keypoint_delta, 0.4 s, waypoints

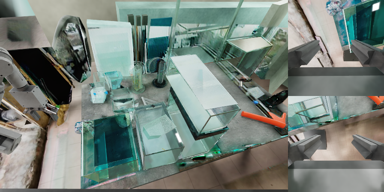R 548 334 281, 3 100 -1, 100 -3 2, 74. L -479 582 385, -2 100 -4, 100 2 -1, 74. Base. Camera 1062, 1 73 68, 100 -1 0

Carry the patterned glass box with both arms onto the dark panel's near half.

R500500500500500500500500500 L500500500 B517509489
